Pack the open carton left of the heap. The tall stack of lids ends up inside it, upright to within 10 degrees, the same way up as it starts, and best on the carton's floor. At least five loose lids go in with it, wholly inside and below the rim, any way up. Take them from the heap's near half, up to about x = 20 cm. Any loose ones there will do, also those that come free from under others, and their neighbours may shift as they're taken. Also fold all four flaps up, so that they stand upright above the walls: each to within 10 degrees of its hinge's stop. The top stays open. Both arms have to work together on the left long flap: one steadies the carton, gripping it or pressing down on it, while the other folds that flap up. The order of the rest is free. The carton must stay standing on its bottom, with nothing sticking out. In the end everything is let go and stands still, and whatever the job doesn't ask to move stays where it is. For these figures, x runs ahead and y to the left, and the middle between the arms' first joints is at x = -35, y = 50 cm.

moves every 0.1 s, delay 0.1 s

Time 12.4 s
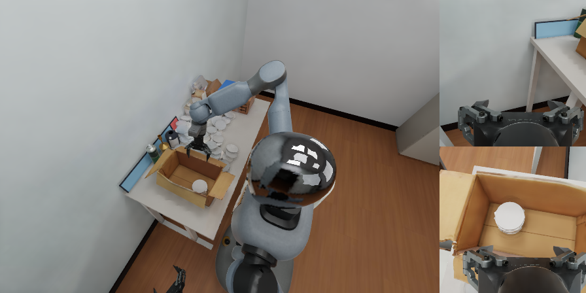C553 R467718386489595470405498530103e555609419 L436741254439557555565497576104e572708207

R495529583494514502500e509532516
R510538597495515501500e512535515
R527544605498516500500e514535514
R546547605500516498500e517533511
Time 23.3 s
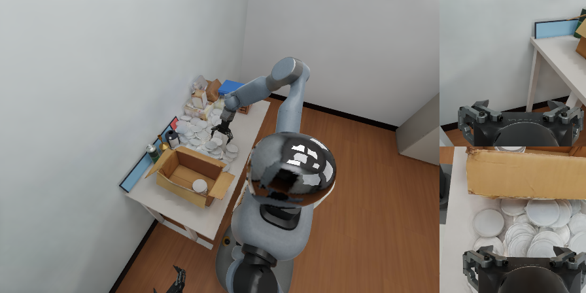C553 R496733428472593477412486546103e570600413 L436741254439557555565497576104e572708207

R566551527497507498500e525535514
R541532513498504498500e515521508
R515511505e505508503
R501501503
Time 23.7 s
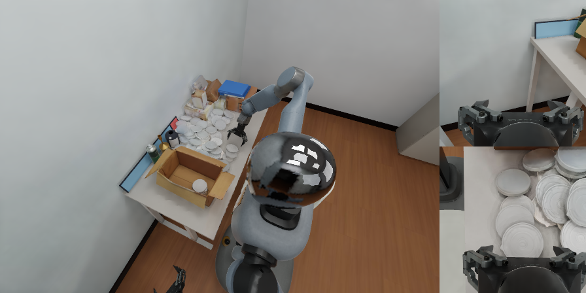C553 R523754440472593475417489554103e581614419 L436741254439557555565497576104e572708207

R499499502
hold
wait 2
R498505499500499500500
R496511498499499498500
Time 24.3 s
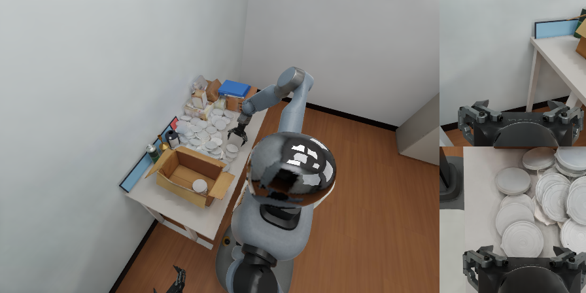C553 R523754441472593476417489554103e581615420 L436741254439557555565497576104e572708207

R496515496498499497500
R497510499
R498509499
R498510498
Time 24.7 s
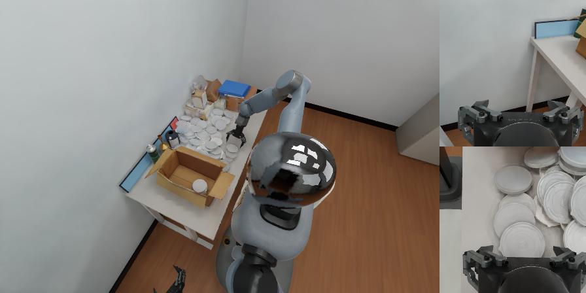C553 R521758440474593474416492553103e582620422 L436741254439557555565497576104e572708207

R498511496
R499509497
R499509498
R498509498
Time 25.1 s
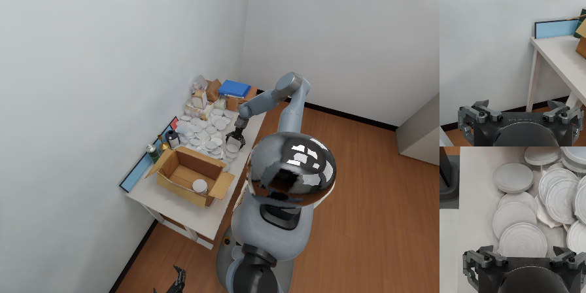C553 R521762439474593474416492553103e582623423 L436741254439557555565497576104e572708207

R498508498
R499505499
R500503499500500499460
R501503500500500499460
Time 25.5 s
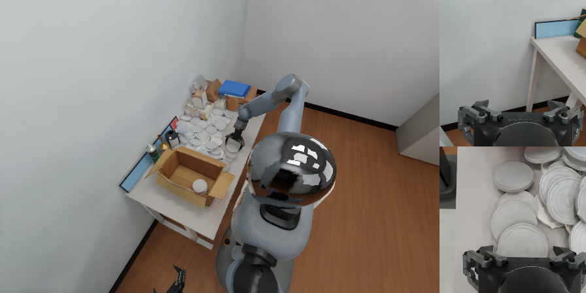C553 R520764438474593474416492553098e583626423 L436741254439557555565497576104e572708207

R501502500500500500469
R501502500500501500476
R502496499500501500476
R502490499500500500476
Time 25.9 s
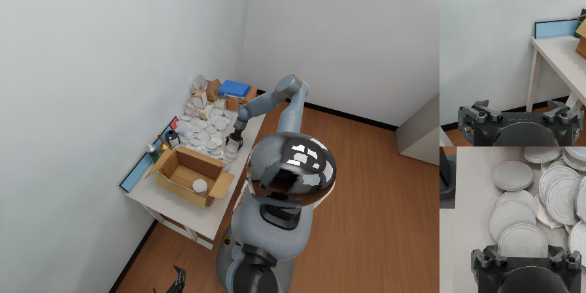C553 R520764438474593474416492553087e583625423 L436741254439557555565497576104e572708207

R500485499
R499485500
R500491499
R500497499
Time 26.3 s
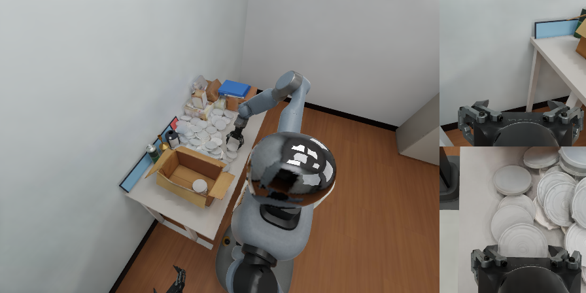C553 R520760438474593474416492553087e582621422 L436741254439557555565497576104e572708207

hold
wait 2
R490492498e496495499
R466471494502499502490e487481495
R435445483504497503490e476463488
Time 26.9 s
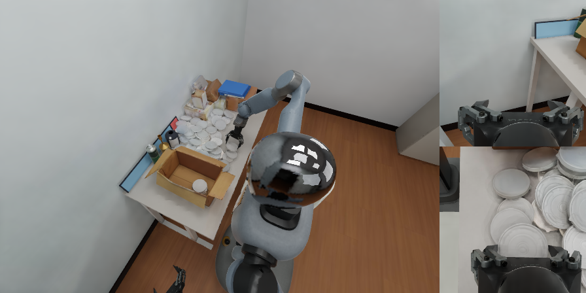C553 R517756438474593474416491553087e579617421 L436741254439557555565497576104e572708207

R416428460504493503490e465452481
R414427431503489501490e456447473
R429437404501487498490e451448467
R453454389500485494490e451454462
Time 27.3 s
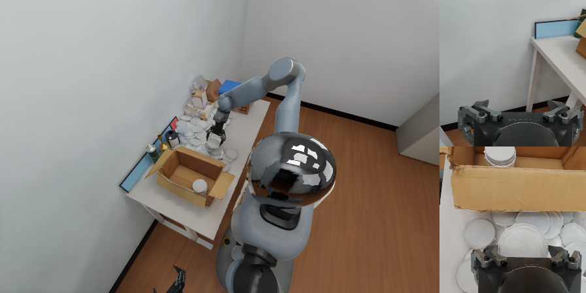C553 R484728418473594476412486545087e565599412 L436741254439557555565497576104e572708207

R480472391499485490490e455464463
R499487410499487490490e464475469
R506496445500492493490e478486480
R505500478500497497490e491495492
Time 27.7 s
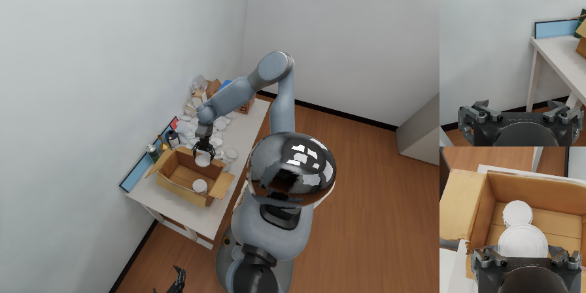C553 R475716380489595472404497529087e549585399 L436741254439557555565497576104e572708207

R502501495
hold
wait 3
R498508497503498499490e489500498
R493526490509494497490e466505495
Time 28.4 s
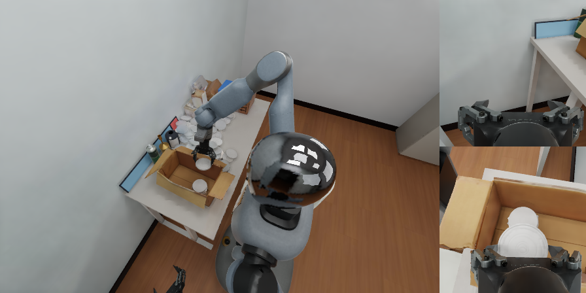C553 R475717377491596473404498527087e545584397 L436741254439557555565497576104e572708207

R488545475514488496490e441513492
R488554460514483496490e429522490
R491551453510482498490e435527490
R495535462505487500490e457521493
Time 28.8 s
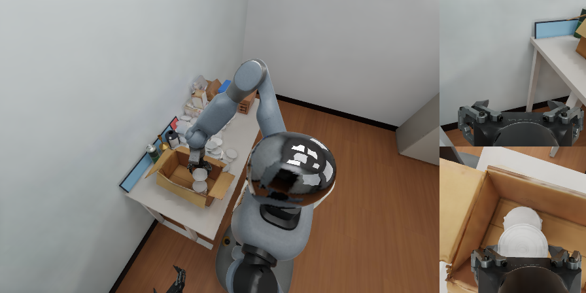C553 R470734367497600491400498510087e526589394 L436741254439557555565497576104e572708207

R500514482501495500490e482510497
R500502496
hold
hold
